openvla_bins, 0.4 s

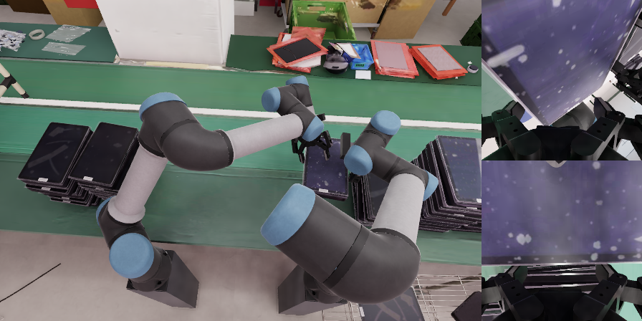R 408 34 1000, 0 49 87, 20 -85 48, 85. L 274 -2 987, 26 96 13, 77 -13 -63, 85. Camera 1025, 1 -54 -84

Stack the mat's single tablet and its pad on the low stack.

140 126 115 129 128 124 255 140 126 115 129 127 126 254
